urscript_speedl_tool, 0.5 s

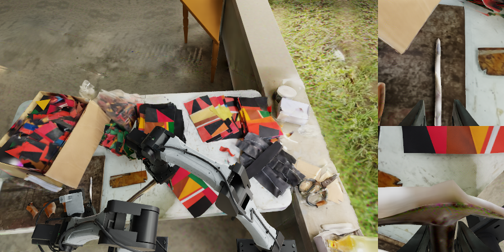R -104 818 333, -7 100 -5, 65 1 -76, 24. L -378 891 267, -16 59 79, 98 -1 21, 25. Camera 970, 0 83 56, 100 0 0

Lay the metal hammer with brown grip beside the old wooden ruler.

speedl(in_tool([-0.011, -0.009, 0.137, -0.24, 0.09, -0.01]), a=5) # right
rq_move(255) # right
speedl(in_tool([0.000, 0.000, 0.000, 0.00, 0.00, 0.00]), a=5) # left
rq_move(190) # left
